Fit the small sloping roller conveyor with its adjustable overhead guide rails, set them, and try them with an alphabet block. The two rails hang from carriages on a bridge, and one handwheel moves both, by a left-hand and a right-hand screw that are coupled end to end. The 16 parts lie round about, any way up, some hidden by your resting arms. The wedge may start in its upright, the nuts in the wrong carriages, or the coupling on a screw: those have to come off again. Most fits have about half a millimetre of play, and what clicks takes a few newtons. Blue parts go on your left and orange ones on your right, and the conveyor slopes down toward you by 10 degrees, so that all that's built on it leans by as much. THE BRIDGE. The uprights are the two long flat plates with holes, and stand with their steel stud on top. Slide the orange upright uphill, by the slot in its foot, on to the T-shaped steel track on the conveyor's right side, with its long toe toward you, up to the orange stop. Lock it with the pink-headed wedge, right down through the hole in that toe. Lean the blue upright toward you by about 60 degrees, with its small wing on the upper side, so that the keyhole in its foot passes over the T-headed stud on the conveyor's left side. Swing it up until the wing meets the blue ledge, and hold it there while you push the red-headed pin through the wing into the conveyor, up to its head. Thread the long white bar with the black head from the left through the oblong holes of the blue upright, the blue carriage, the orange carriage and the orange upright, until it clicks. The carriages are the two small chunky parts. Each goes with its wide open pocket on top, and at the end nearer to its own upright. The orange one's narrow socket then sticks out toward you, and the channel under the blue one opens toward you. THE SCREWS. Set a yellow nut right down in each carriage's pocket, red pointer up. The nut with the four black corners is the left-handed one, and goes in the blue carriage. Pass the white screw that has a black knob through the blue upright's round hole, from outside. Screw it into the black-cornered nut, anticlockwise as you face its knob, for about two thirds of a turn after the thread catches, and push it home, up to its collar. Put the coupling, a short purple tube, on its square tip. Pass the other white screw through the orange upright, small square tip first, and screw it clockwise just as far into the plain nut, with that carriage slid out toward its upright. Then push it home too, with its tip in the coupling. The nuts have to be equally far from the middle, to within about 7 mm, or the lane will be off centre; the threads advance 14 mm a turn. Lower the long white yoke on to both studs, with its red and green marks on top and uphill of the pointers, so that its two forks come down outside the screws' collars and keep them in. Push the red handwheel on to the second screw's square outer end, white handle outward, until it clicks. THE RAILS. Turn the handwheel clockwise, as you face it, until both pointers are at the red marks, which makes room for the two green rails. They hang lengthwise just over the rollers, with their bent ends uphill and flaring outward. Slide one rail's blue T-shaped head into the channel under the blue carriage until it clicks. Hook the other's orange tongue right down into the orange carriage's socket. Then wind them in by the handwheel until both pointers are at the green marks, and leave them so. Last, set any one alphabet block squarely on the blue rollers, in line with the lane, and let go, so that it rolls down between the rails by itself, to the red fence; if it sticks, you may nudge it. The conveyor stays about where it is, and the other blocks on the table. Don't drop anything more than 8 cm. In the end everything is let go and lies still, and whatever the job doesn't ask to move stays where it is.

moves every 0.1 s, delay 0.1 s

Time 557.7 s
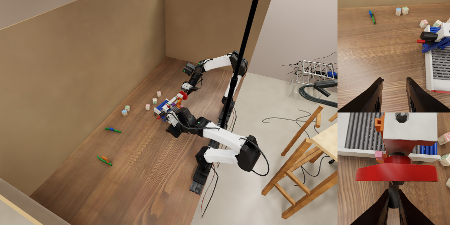C546 R527730519456585470422480559014 L499714434442561554564493576032

R501503500 L518509529505507507500
R501503500 L519512528504507506500
R501503500 L520513529503507506500
R501503500 L522516530503508506500
R501502500 L514515518500504503500
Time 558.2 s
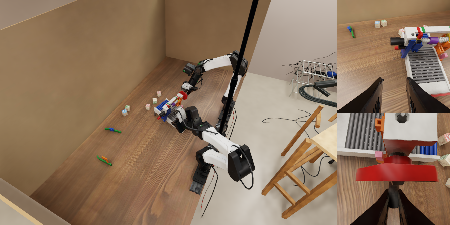C546 R527730518456584470422480559014 L508715450446547570577494563032

R501502500 L513513516500504503500
R501502500 L514507519502505504500
R501502500 L517508521502507504500
R501502500 L514510516501506503500
R501502500 L511510512500504503500
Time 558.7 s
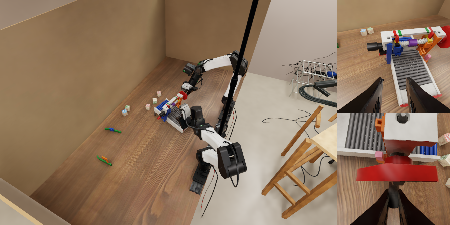C546 R527731518456584470422480559014 L515716459451539578583495555032

R501502500 L509509510499503503500
R501502500 L507508509499503502500
L506508508499503502500
L506507507499503502500
L507508507498503502500
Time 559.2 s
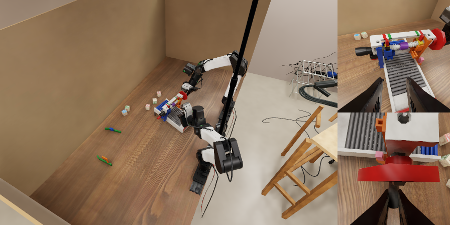C546 R527731518456584469421480559013 L517716463453536581585495552032

L507508507498503502500
L506508507498503502500
L504508504498502502500
L503508502498501501500
L503508500
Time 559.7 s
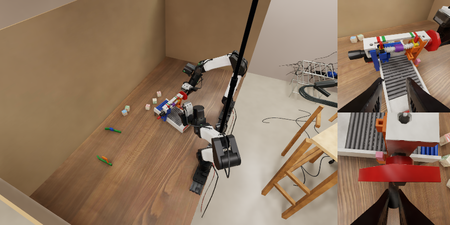C546 R527731518456584469421480559013 L518716466454534582586496550032

L503508500
L503508500
L503507500
L502506500
L501503500
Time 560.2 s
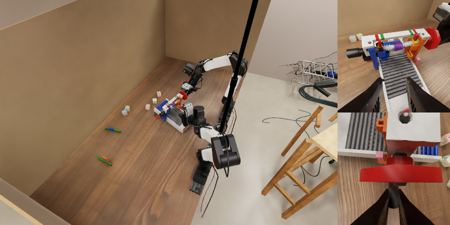C546 R527731518456584469421481559013 L518717466454535582587497550032

hold
hold
hold
hold
R501498499499500501490
R501495498498500503490
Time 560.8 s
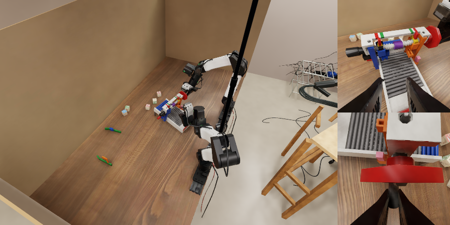C546 R527731518456584469421481559013 L518718466454535582587498550032

R502493496497500504490
R502491495497499505490
R503491494498499504490
R503491493498499503490
R503491492498499503490
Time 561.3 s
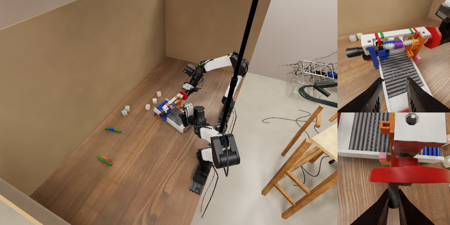C546 R528731517455583468422481559013 L518718466454535582587498550032

R503491491498499503490
R504490490498499502490
R504489489
R504489489498499502490
R503487489499498503490
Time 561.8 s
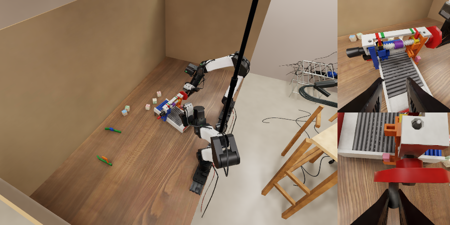C546 R530730516455583468422481560013 L518718466454535582587498550032

R503486489499498503490
R502485490499498503490
R501484491499498503490
R499483491499498504490
R497481492499498504490
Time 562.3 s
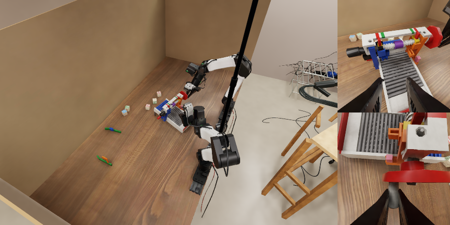C546 R531728515455584469422481560013 L518718466454535582587498550032

R496479493499497505490
R495479493499497505490
R495483494500497505490
R496487495500497504490
R497489495499498504490
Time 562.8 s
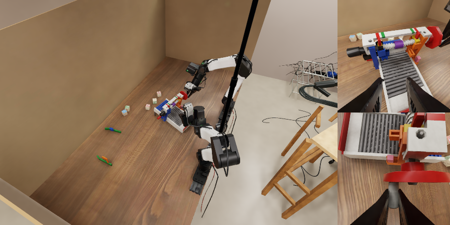C546 R532727515456584469422482560013 L518718466454535582587498550032

R497492496499498503490
R498495497
R498495496499498502490
R498494496499498502490
R498494496499498502490
R498494496499498502490
R498494496499498502490
R498494496499498502490
R498494496499498502490
R498494496499498502490
R498494496499498502490
R498494497499498502490
R498495497499498502490
R498495497499498502490
R498496497
R498497498
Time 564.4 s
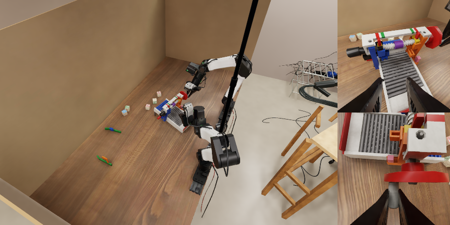C546 R531727515456584468422481559013 L518718466454535582587498550032

R498498498
R499498499
R499498499
hold
hold
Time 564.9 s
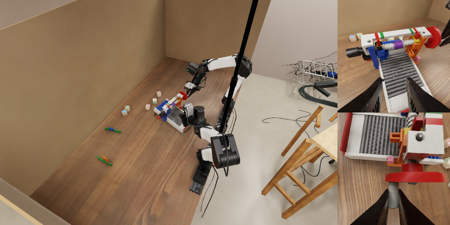C546 R531726514456583467421481559013 L518718466454535582587498550032

hold
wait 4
R500499502500501501516
R500499503501500500516
R503480507501500503512
R505461514502501506500
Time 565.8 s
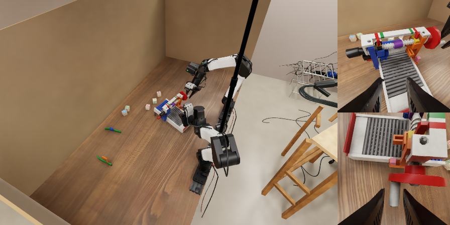C546 R533726512459584464420485557028 L518718466454535582587498550032

R491449518498501506495
R479448519493502503495
R466459518486503498487
R460469519481505494490
R457487522479507493488
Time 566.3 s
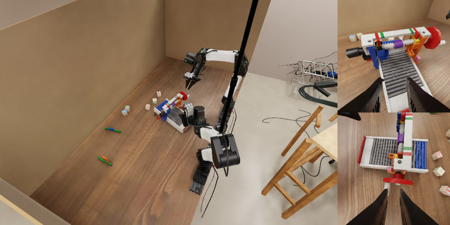C546 R525705516462578450418497557011 L518718466454535582587498550032

R455501524479508493492
R470507519485507495500
R475517518488507496500
R477523519489507496500
R474530521489507495500
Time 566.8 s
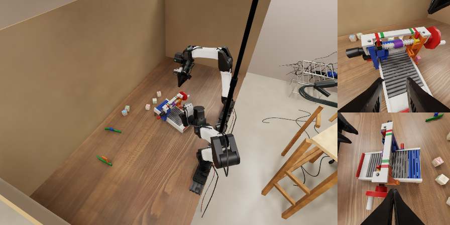C546 R513710519466569436420515559002 L518718466454535582587498550032

R478539521489507494500
R481541519491507495500
R483542519491507496500
R489533516493506496500
R493536513494506494500
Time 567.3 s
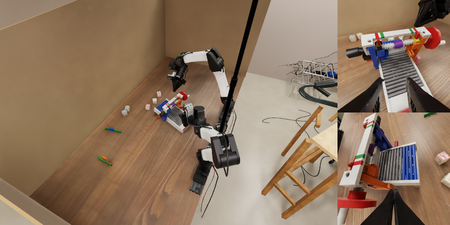C546 R506724521468562429423526558002 L518718466454535582587498550032

R494537511496505494500
R496540509496505493500
R500540507496504492500
R502534506496504492500
R501529502497504494500
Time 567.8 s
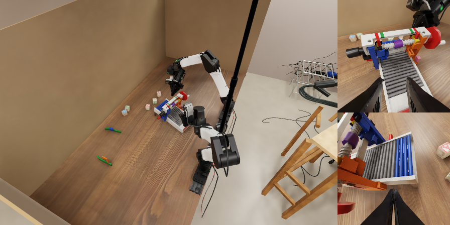C546 R504733522468561427425530558002 L518718466454535582587498550032

R500526500498504495500
R501523499498503495500
R502521497498503494500
R501522497499503494500
R502522497499503494500
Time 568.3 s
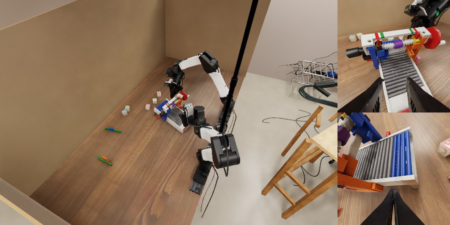C546 R503737520468561428425530559002 L518718466454535582587498550032

R502521497499503494500
R503520498498503494500
R503518501499503495500
R504517503499503495500
R504516503499503495500
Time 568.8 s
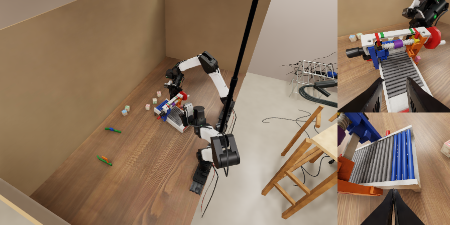C546 R502738519468561427425530559002 L518718466454535582587498550032

R504516503499503495500
R504516503499503495500
R504513503499502495500
R503509504500502497500
R502505504
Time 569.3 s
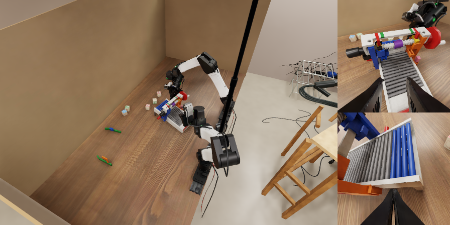C546 R503742518469561427427534559002 L518718466454535582587498550032

R501502503
R501500502
R500500502
R500500502
hold
